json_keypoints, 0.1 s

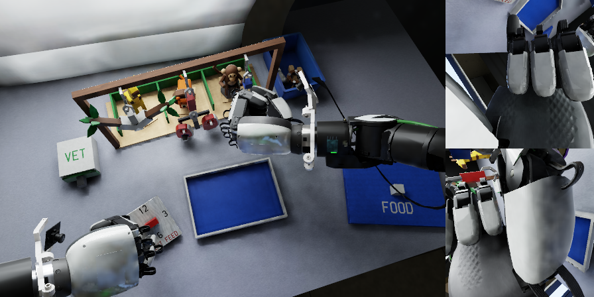R 527 -81 118, 86 10 -50, 11 -99 0, 12, tips 23 91 78, 27 57 84, 23 74 8, 41 72 -2, 58 70 -13. L 305 192 73, -6 -2 -100, 6 -100 1, 91, tips 30 -133 70, 33 -17 82, 15 -76 6, 30 -74 -6, 46 -72 -18. Camera 225 27 636, 36 -7 -93, -20 -98 0
{"right": {"points": [423.3, -92.1, 178.1, 524.9, -64.9, 118.3, 528.3, -96.4, 118.2], "thumb": [23.3, 91.4, 78.1], "index": [27.2, 56.5, 83.6], "middle": [23.2, 74.4, 8.0], "ring": [40.5, 72.0, -2.3], "little": [57.7, 69.6, -13.1]}, "left": {"points": [311.5, 194.0, 192.9, 308.2, 136.5, 73.9, 301.5, 247.5, 72.4], "thumb": [30.4, -132.9, 70.1], "index": [33.5, -17.0, 81.8], "middle": [14.9, -75.9, 5.7], "ring": [30.2, -74.2, -5.5], "little": [45.6, -72.4, -17.9]}}

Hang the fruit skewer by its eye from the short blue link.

{"right": {"points": [426.7, -91.9, 172.4, 528.6, -70.7, 111.8, 530.8, -90.5, 111.8], "thumb": [23.3, 91.6, 78.1], "index": [27.2, 56.4, 83.7]}, "left": {"points": [311.6, 193.9, 193.0, 308.5, 134.0, 73.9, 301.4, 249.9, 72.4], "thumb": [30.4, -132.6, 70.1], "index": [33.5, -17.2, 81.8], "ring": [30.1, -74.2, -5.6]}}
